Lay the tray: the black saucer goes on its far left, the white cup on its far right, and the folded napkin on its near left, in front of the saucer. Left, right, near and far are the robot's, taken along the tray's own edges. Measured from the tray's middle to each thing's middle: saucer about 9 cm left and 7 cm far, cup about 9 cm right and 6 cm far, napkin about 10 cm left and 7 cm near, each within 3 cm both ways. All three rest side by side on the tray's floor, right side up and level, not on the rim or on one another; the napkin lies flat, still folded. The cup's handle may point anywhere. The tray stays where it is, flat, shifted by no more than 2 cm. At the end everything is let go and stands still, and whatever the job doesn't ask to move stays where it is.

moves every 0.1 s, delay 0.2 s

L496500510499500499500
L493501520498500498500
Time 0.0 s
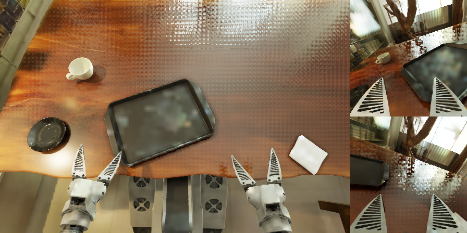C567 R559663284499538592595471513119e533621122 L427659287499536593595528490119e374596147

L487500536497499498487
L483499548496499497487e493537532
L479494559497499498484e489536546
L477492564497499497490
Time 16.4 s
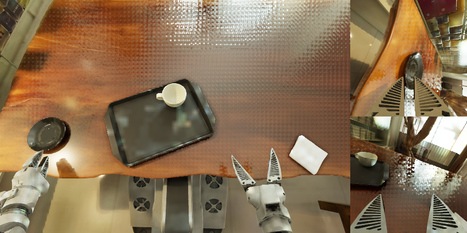C567 R559663284499538592595471513119e533621122 L366672284469559574478419555023e399625136

L498504504
L497509507
L495512509
L494510509e490500508
L493509509e488498508
L494511509
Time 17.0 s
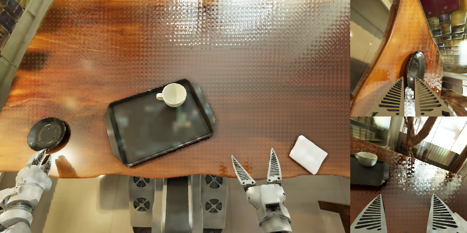C567 R559663284499538592595471513119e533621122 L366675287469559575477419555023e398627138

L494511509
L495507507
L495504508
L494504511
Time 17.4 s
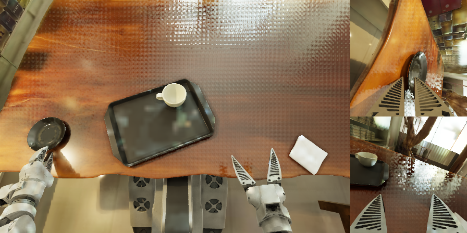C567 R559663284499538592595471513119e533621122 L364679290469559575478419555023e394628142

L495503508e491499508
L496502504e492496504
L499503500500500500487
L500506497500500500487
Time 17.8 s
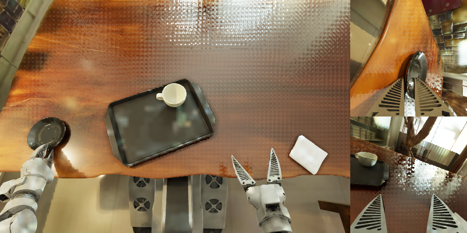C567 R559663284499538592595471513119e533621122 L363680294469559575478419554023e392629145

L500505497500500500485
L499503498500500500491
L499502499
hold
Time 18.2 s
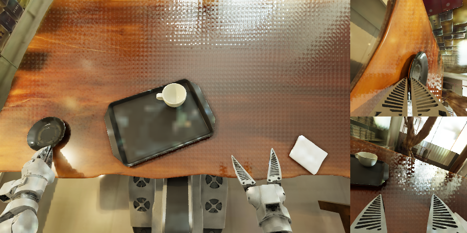C567 R559663284499538592595471513119e533621122 L363681293469558575478419554005e392628144

hold
L500495499
L501489499
L501483500
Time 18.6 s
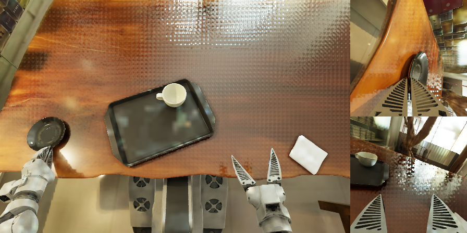C567 R559663284499538592595471513119e533621122 L363681293469558575478419554005e392628144

L501483500
L500488500e491490501
L502488501e489490503
L503486502
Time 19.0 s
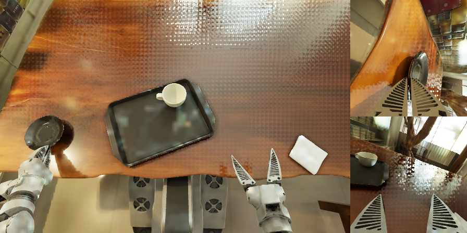C567 R559663284499538592595471513119e533621122 L364677293470559575477419554005e391627144

L505484503
L504483504
L503481505e486491508
L502482505e483487509
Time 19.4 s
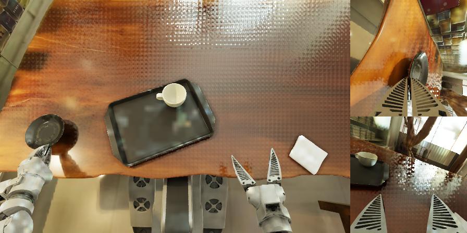C567 R559663284499538592595471513119e533621122 L367673293470560575477420555005e388624145

L502490503
L500495501
L499498500
L499498500
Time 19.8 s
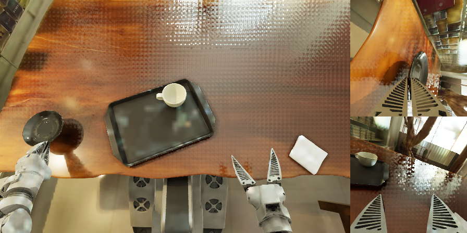C567 R559663284499538592595471513119e533621122 L368668294469559575478419554005e384621148

L499498500
L499498500
L499498500
L499498500
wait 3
L509499503500502500496
L519499506500504500496
L536498512500508500496
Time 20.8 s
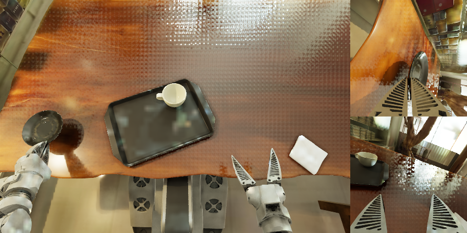C567 R559663284499538592595471513119e533621122 L368668294469558575478419554005e384621148

L546496516500510500496e483491517
L555494519500512500496e479490524
L563495520500514501496
L565494522500515501496
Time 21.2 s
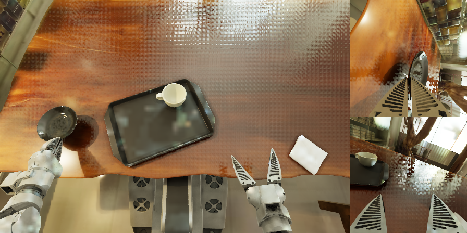C567 R559663284499538592595471513119e533621122 L383667299478559578484419557005e380620153

L563491523501514501496
L562490524502514501496
L562489524502514500496e482492552
L561488525502514501496e482488559
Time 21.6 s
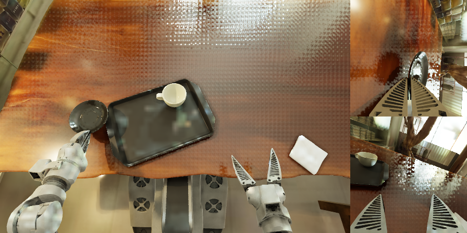C567 R559663284499538592595471513119e533621122 L409667306494560580495420560005e374620167

L562488524502514501496
L552497522502512501496
L540506521502509501496e499500540
L520518515502505501496e500501522
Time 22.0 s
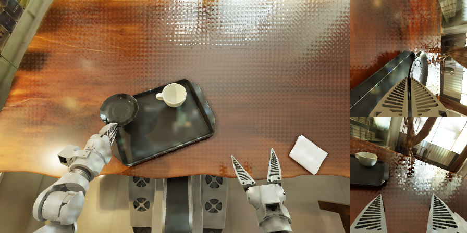C567 R559663284499538592595471513119e533621122 L433666312509560579505420560005e369619186

L503523510
L500527502
L500523500
L500515501
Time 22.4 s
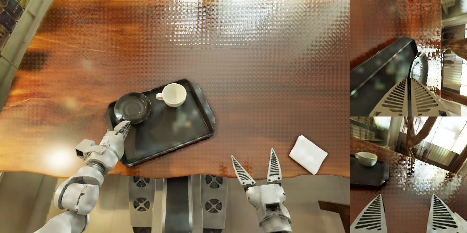C567 R559663284499538592595471513119e533621122 L443674317515559580511419558005e370620195

L500511500
L500505501
L501503501
L501501501
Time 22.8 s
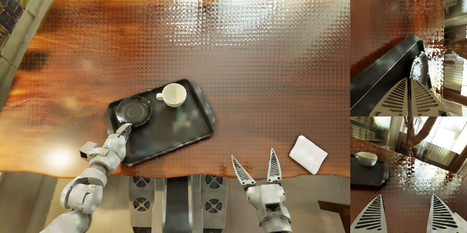C567 R559663284499538592595471513119e533621122 L443680317515559579511419558005e371622194

hold
hold
L500499501501500500516
L500499501500500500516
L500501499500500500513
